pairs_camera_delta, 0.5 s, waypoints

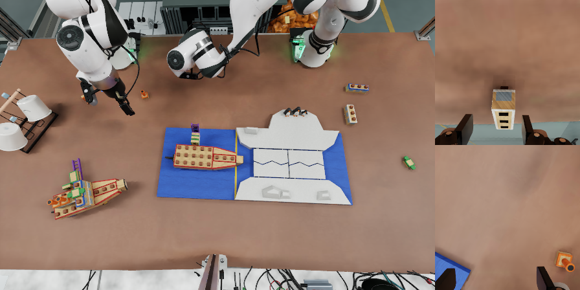R -368 -163 871, 2 33 94, -47 -83 31, 89. L -108 -457 1082, 12 -41 90, -99 -13 7, 58. Camera 936, -2 -33 -94

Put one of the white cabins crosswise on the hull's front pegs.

R: grip=+1 | L: position x=-1 y=-12 z=+32 rotation rx=+0.6 ry=-0.2 rz=+0.1 grip=+1
